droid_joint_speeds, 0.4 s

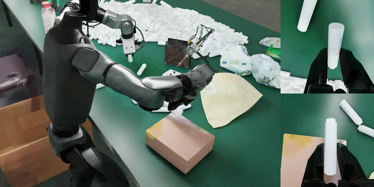R joints -57 -80 48 13 26 -15 92, 229 -216 107, -23 42 -88, 94 32 -9, 17. L joints -93 74 -92 -5 1 19 -67, 307 216 67, 14 13 -98, -91 41 -8, 17. Camera -211 -748 693, 40 68 -61, 86 -51 0

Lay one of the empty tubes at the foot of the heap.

[-0.11, -0.04, 0.25, 0.54, 0.16, -0.46, 0.00, 0.96, 0.10, 0.26, 0.00, 0.28, -0.08, -0.24, 0.13, 0.96]
